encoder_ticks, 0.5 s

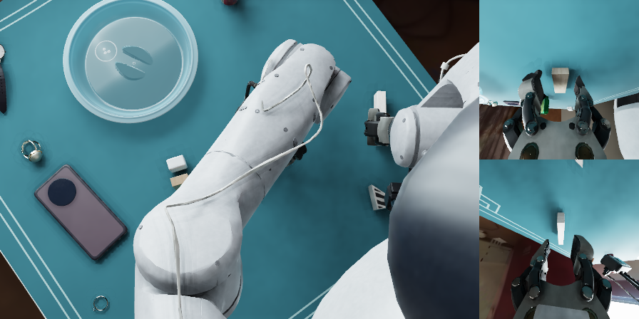R joints -9 -42 -42 -125 -76 -37 65, 223 -221 66, 21 -16 -96, 60 80 0, 42. L joints 25 -108 18 -42 19 -3 -76, 310 -46 22, -8 25 -97, -95 -32 -1, 58. Camera 197 97 1015, 13 -10 -99, -59 -81 0
1946,1569,1575,630,1183,1625,2790,42,2328,817,2253,1573,2269,2019,1182,58

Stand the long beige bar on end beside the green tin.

1946,1569,1575,630,1183,1625,2790,41,2338,803,2259,1601,2271,2003,1187,0
